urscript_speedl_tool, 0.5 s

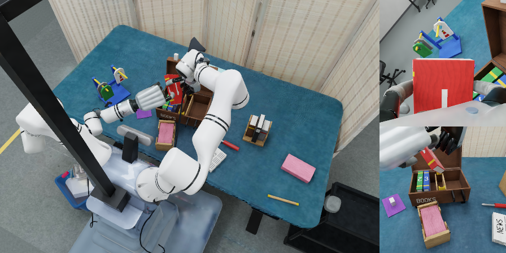R -61 918 783, -83 48 27, 54 63 55, 76, tips -5 79 139, -13 143 153, -15 87 76, -34 78 72, -51 80 66. L -90 906 710, 54 63 56, 81 -57 -14, 41, tips 3 88 129, 20 126 150, 21 87 84, 37 78 73, 54 80 67. Camera 1155, 1 85 53, 100 -1 0

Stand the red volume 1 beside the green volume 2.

speedl(in_tool([0.002, -0.003, 0.002, 0.00, 0.00, 0.00]), a=5) # right
rq_move(186) # right
set_thumb([0.000, 0.000, 0.000]) # right
set_index([0.000, 0.000, 0.000]) # right
set_middle([0.000, 0.000, 0.000]) # right
set_ring([0.000, 0.000, 0.000]) # right
set_little([0.000, 0.000, 0.000]) # right
speedl(in_tool([-0.003, 0.002, 0.031, 0.00, 0.00, 0.00]), a=5) # left
rq_move(137) # left
set_thumb([0.000, 0.000, 0.000]) # left
set_index([0.000, 0.000, 0.000]) # left
set_middle([0.000, 0.000, 0.000]) # left
set_ring([0.000, 0.000, 0.000]) # left
set_little([0.000, 0.000, 0.000]) # left
